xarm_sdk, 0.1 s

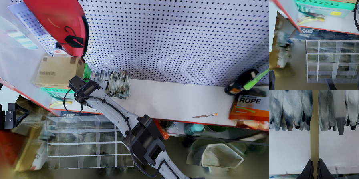R 401 119 68, 35 -5 -93, -15 -99 -1, 7. L 266 358 297, 45 -1 -89, 0 -100 1, 98. Camera 108 -30 706, 48 -2 -88, -5 -100 0
right.set_servo_cartesian([401.1, 118.9, 67.9, -179.4, -20.8, -9.0])
right.set_gripper_position(64)
left.set_servo_cartesian([266.0, 358.3, 297.2, 179.1, -26.5, 0.6])
left.set_gripper_position(850)

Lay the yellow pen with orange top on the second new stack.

right.set_servo_cartesian([380.3, 119.1, 68.7, -180.5, -15.0, -9.1])
right.set_gripper_position(0)
left.set_servo_cartesian([266.0, 358.1, 297.3, 179.1, -26.6, 0.6])
